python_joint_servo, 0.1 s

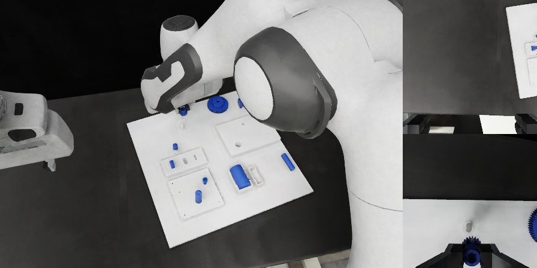R joints 15 36 2 -109 -2 146 52, 603 -63 63, 1 0 -100, 20 -98 0, 15. L joints 0 -38 0 -159 -1 120 44, 328 249 298, -1 -2 -100, 2 -100 2, 78. Camera -8 16 796, 57 -12 -81, -21 -98 0
right.servo_j([0.267, 0.634, 0.036, -1.899, -0.035, 2.545, 0.912])
right.gripper.move(0.015)
left.servo_j([-0.003, -0.665, 0.003, -2.771, -0.015, 2.095, 0.773])
left.gripper.move(0.078)

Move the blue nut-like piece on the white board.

right.servo_j([0.279, 0.672, 0.031, -1.826, -0.031, 2.499, 0.937])
right.gripper.move(0.000)
